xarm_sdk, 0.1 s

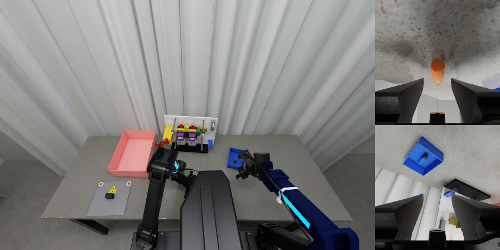R 310 -223 243, 62 9 -78, -36 91 -19, 44. L 278 24 28, -17 -70 -70, 97 -23 0, 44. Camera -105 74 996, 70 1 -72, -1 -100 -1
right.set_servo_cartesian([309.7, -223.2, 242.8, -166.3, 37.0, -149.9])
right.set_gripper_position(449)
left.set_servo_cartesian([278.1, 24.2, 27.8, -179.6, 45.8, 76.9])
left.set_gripper_position(448)

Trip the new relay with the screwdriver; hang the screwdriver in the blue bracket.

right.set_servo_cartesian([309.7, -223.2, 242.8, -166.3, 36.9, -149.9])
right.set_gripper_position(459)
left.set_servo_cartesian([277.7, 17.0, 20.6, -180.2, 45.6, 76.6])
left.set_gripper_position(458)
